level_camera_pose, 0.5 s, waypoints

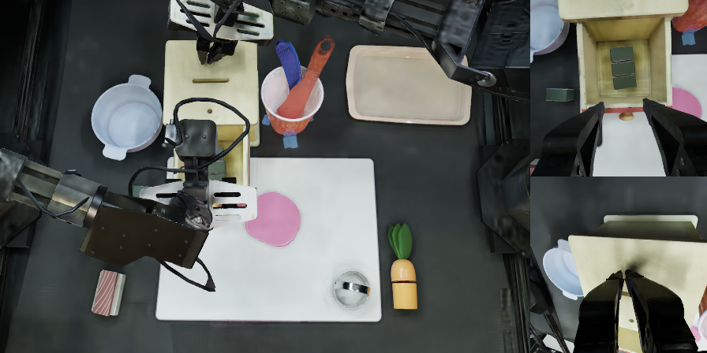R -95 702 395, -33 94 0, 94 33 -1, 0. L -90 708 179, -2 86 51, 100 1 1, 42. Camera 826, 0 96 27, 100 0 0
R476675349467594500594533499000 L477677295498586551600501501042

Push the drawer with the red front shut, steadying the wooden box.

R477678349470595499595530499000 L478686287498582557600501502042
